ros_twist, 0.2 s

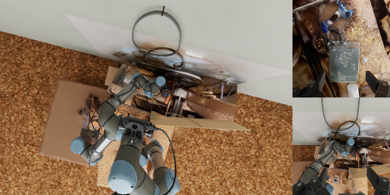R 379 -175 821, 49 -1 -87, 1 -100 2, 88. L 659 -241 74, 3 6 -100, -85 52 0, 88. Camera 443 -186 1488, 4 0 -100, 24 -97 1

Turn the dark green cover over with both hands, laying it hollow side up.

right_twist: {linear: {x: 0.000, y: 0.000, z: 0.000}, angular: {x: 0.00, y: 0.00, z: 0.00}}
right_gripper: {position: 0.088}
left_twist: {linear: {x: 0.000, y: 0.002, z: -0.026}, angular: {x: 0.00, y: 0.00, z: 0.00}}
left_gripper: {position: 0.088}
